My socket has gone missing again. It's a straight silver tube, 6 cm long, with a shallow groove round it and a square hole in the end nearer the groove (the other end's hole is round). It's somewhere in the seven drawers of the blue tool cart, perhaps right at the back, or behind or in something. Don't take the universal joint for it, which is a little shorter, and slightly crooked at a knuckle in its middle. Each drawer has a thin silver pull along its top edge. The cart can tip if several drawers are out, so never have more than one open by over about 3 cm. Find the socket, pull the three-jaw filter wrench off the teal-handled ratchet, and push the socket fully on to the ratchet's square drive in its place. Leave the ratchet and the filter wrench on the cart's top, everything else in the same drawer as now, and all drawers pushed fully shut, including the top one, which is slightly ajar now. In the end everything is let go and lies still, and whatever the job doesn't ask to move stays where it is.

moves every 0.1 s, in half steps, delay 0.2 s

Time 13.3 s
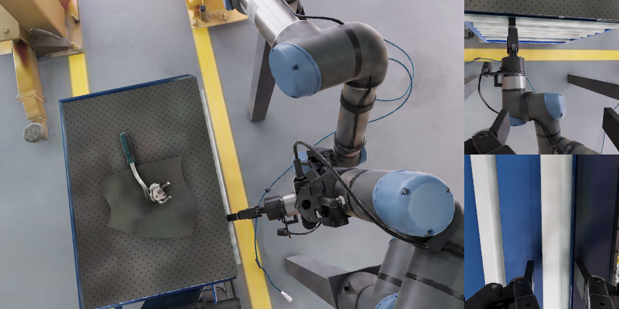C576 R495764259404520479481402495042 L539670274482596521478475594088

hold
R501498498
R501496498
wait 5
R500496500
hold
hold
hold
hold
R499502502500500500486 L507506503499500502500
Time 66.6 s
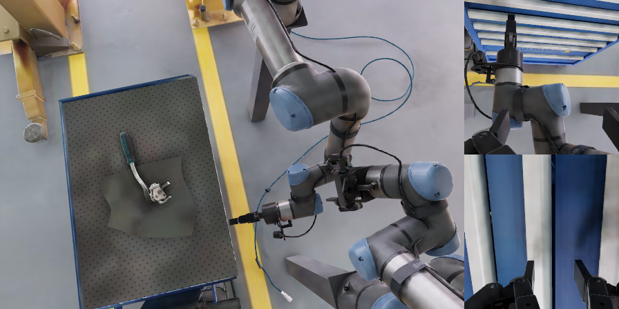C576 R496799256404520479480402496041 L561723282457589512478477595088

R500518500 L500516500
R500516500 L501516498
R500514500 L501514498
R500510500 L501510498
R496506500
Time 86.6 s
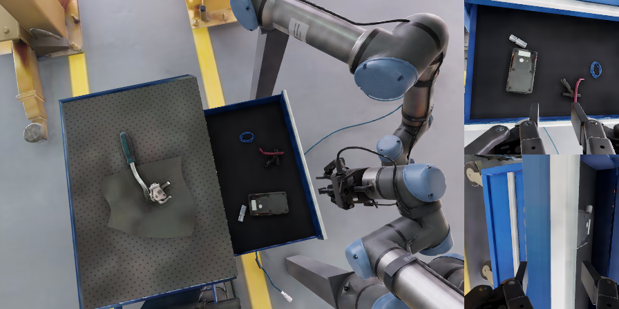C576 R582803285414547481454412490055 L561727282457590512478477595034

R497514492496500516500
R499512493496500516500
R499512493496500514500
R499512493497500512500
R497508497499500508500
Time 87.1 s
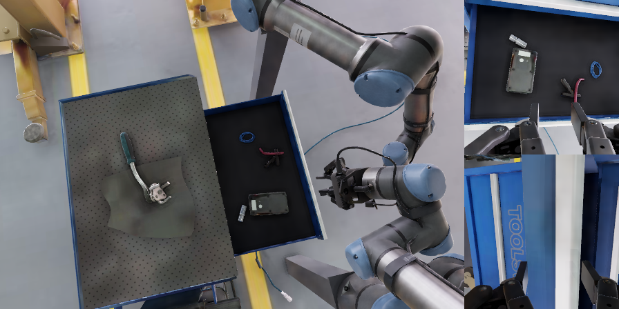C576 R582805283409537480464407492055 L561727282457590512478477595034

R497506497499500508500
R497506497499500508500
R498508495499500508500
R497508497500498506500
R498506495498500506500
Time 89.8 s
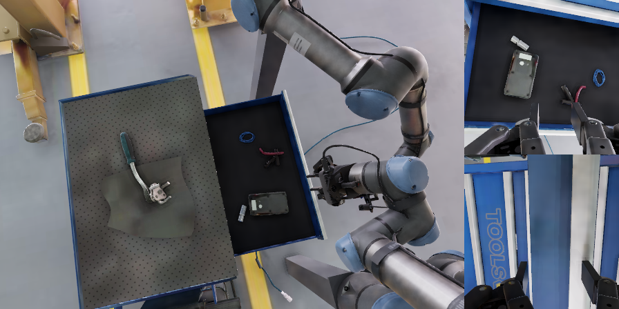C576 R581810281404519479481402496055 L549735285459591505464478591034

L388614499499458491500
L388628484499456491500
L390640468499454491500
L400650454501452492500
L414654441501454492500
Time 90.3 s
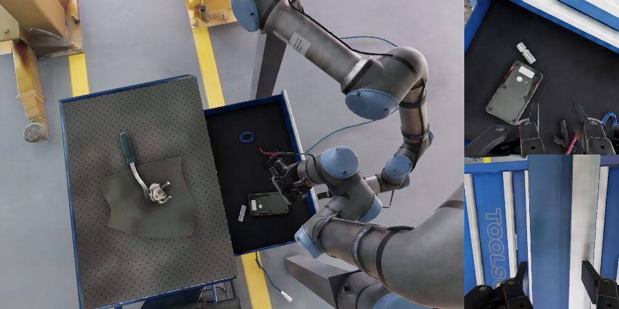C576 R581810281404519479481402496055 L527759284464593493437481575034

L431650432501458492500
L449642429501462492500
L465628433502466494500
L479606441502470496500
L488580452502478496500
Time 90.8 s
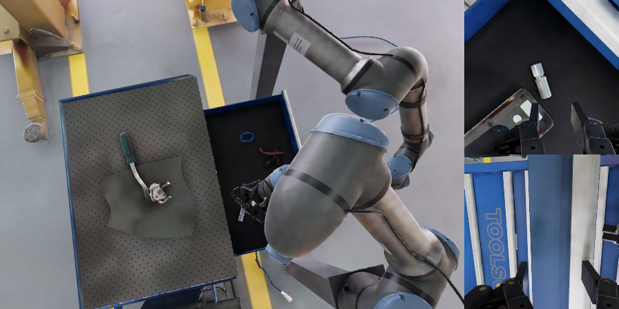C576 R581810281404519479481402496055 L512791269474595484415485551034

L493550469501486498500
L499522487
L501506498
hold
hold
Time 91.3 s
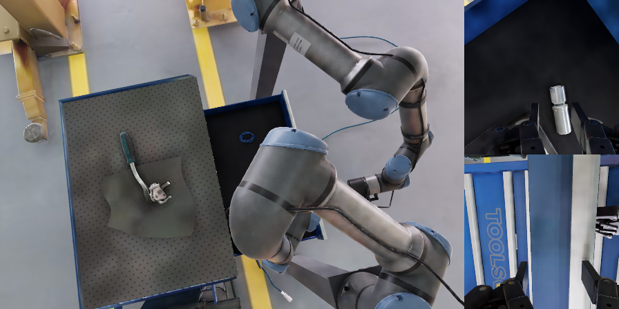C576 R581810281404519479481402496055 L510802263477596482410486542034

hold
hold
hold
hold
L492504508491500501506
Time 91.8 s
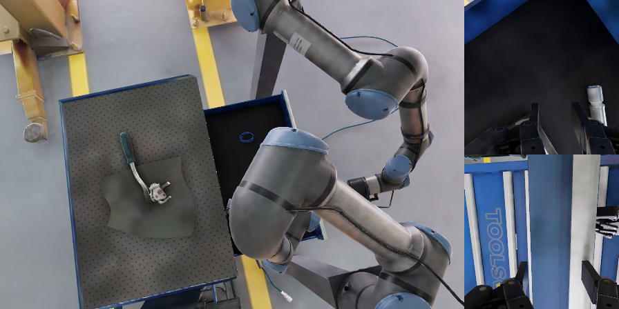C576 R581810281404519479481402496055 L510802263477596482410486542034

L483506515481500503506
L476508522476500505506
L482504517483500504500
L482504517484500502500
L482504517481500503500
L475506524476500505500
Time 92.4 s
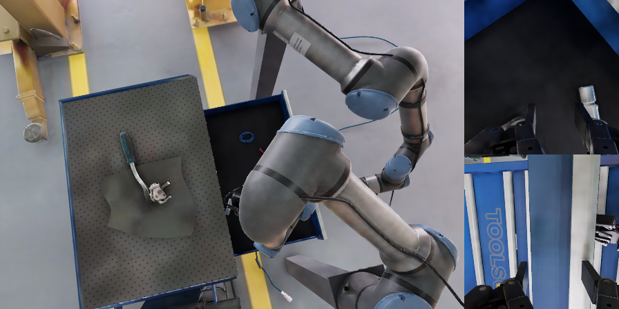C576 R581810281404519479481402496055 L507804266475592470410490543040

L482504517483500504500
L483506515483500504500
L483506515481500503500
L477508523476500505500
L485506515482500501500
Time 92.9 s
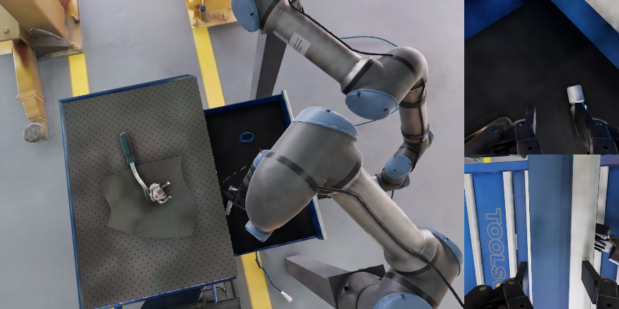C576 R581810281404519479481402496055 L503805270472585456411493545040

L486506514484500502500
L486506514484500502500
L482508517481500505500
L485506515481500503500
L490504509488500502500
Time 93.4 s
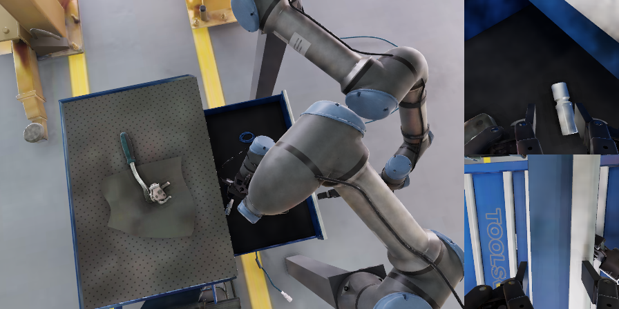C576 R581810281404519479481402496055 L499807274470577444411498545040

L492508503493500501500
L495512496
L494516498
L496514498
L494512498
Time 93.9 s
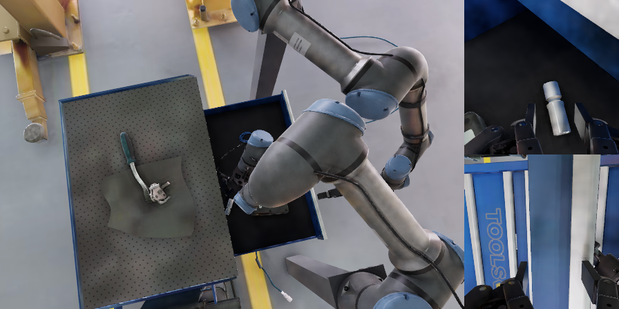C576 R581810281404519479481402496055 L497809274469573439411499545040

L494510498
L494510498
L496510498
L496508498498500499500
L496508498
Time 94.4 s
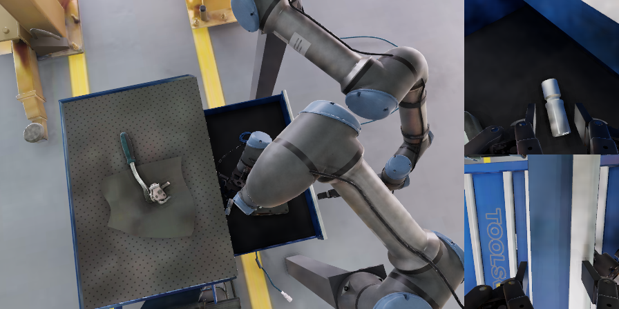C576 R581810281404519479481402496055 L497811274469573439411499545040

L496506498
L497506497
L496504498
L496506498
L496506498
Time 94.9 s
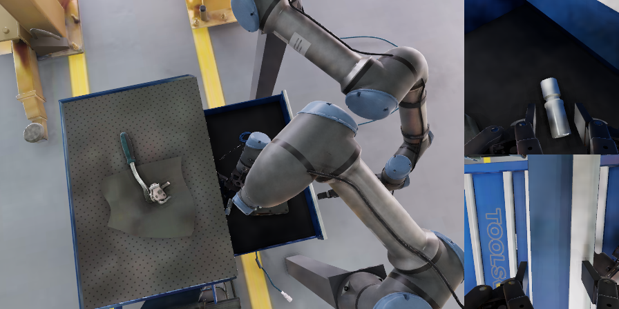C576 R581810281404519479481402495055 L496812274469573439411500545040

L496506498
L496506498497500501500
L498506499
L498506499
L498504499
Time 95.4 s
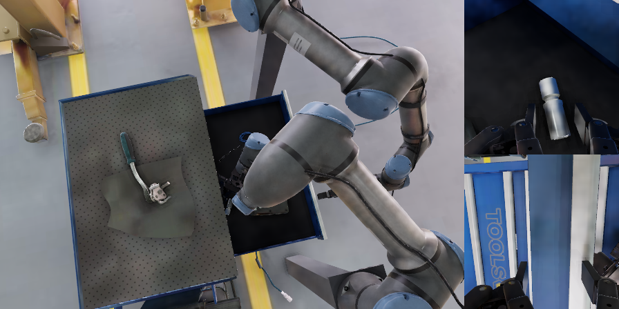C576 R581810281404519479481402495055 L495814273469572438411500545040

L497504501
L498504499
hold
hold
hold
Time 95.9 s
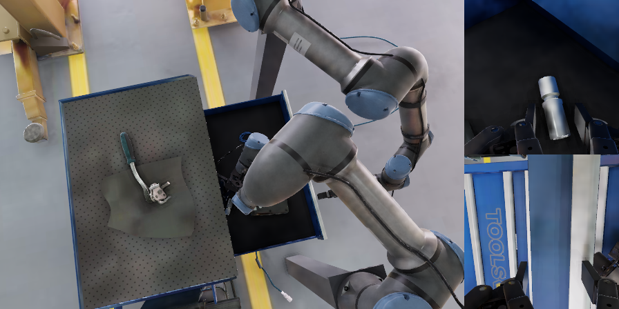C576 R581810281404519479481402495055 L495815273469572438411500545040

hold
L498500499500500500461
L498500499500500500461
L500500500500500500461
L500500500500500500476
L499500502500500500481
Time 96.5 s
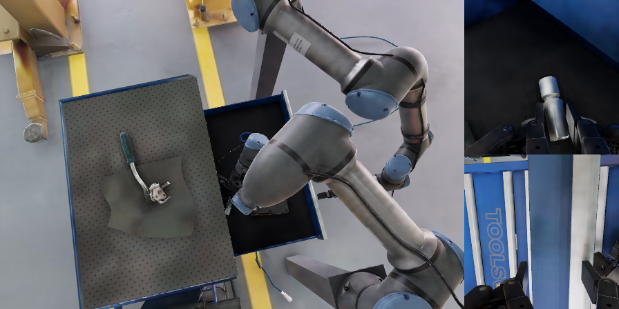C576 R581810281404519479481402495055 L495815273469572438411500545020

L500500500500500500481
L500500500500500500481
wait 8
L506488502
L511478505
L515468506
L514470508
L514468508
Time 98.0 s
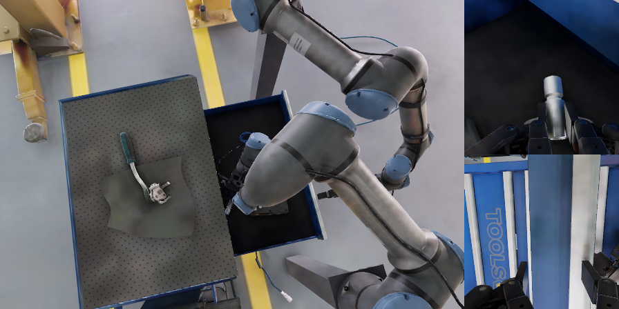C576 R581810281404519479481402495055 L497812273469572438411500545020

L514468508
L510476506
L513480505
L517480505
L524474505
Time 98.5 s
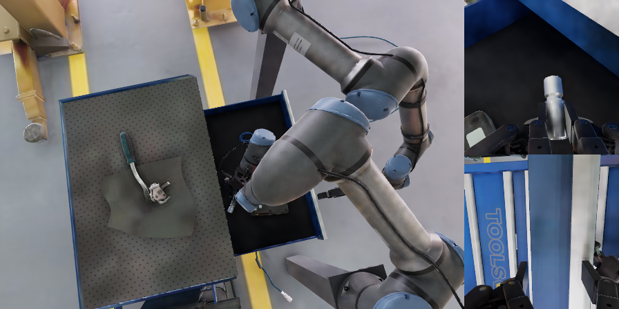C576 R581810281404519479481402495055 L500806275469572438411500545020

L524474505
L523474507
L523474507
L517480505
L509488504
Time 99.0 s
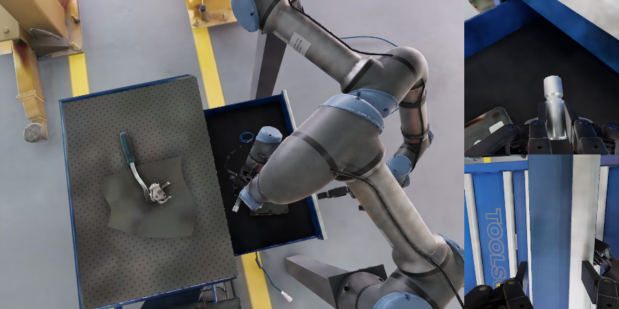C576 R581810281404519479481402495055 L505801275469572438411500545020

L501496503
hold
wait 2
L498486504500502500490
L497456503500506500490
L495412502501510498490
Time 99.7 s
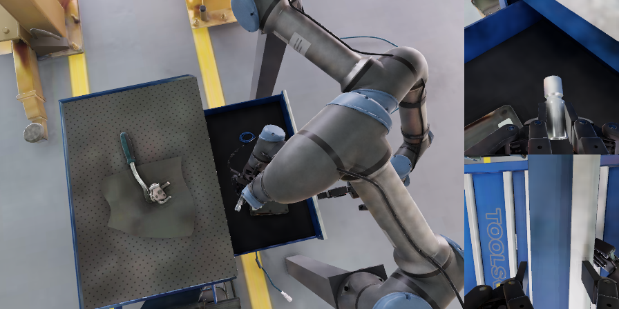C576 R581810281404519479481402495055 L506800276469572438411500545020

L494370498503514499490
L499340493503518499490
L506322481502522501490
L517318470500522500490
L527326457500522500490
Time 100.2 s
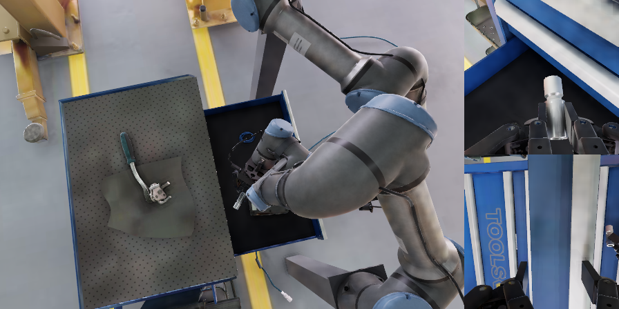C576 R581810281404519479481402495055 L505771275462573443417500555020

L536342450498522499490
L539366447499520502490
L538392449497516501490
L533422457499512502490
L520452472497508501490
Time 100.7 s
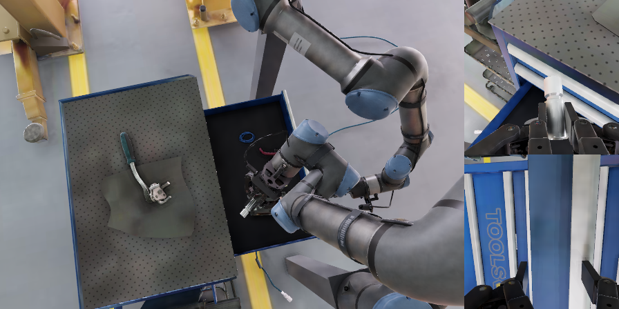C576 R581810281404519479481402495055 L514735264453572450427500569020

L510480487
L502496496
hold
hold
hold
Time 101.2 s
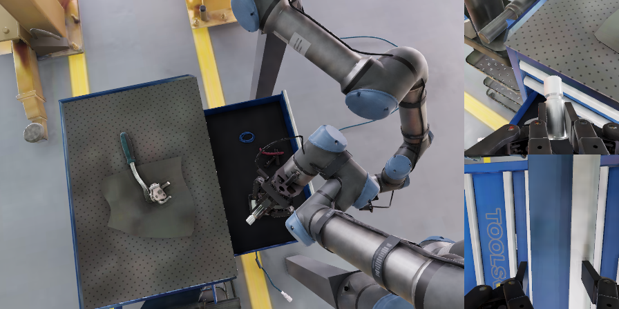C576 R581810281404519479481402495055 L515731261451572450429500570020

L494502498501502498490
L476506495
L451514488504502495490
L424520479504504495490
L402520470505506493490
L387518460504508495490
L378516445503508499490
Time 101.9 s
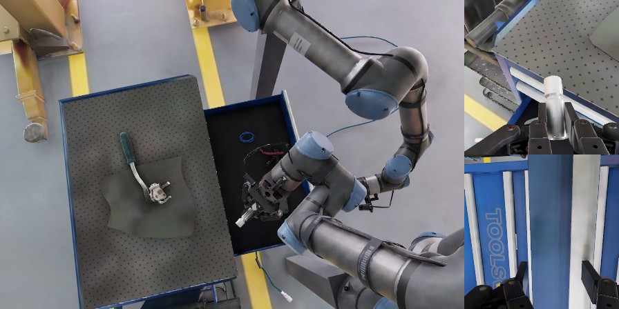C576 R581810281404519479481402495055 L504734258452574454431500572020

L379514432501510503490
L387510423498510504490
L398504421497510503490
L417500424496510505490
L437500437496508505490
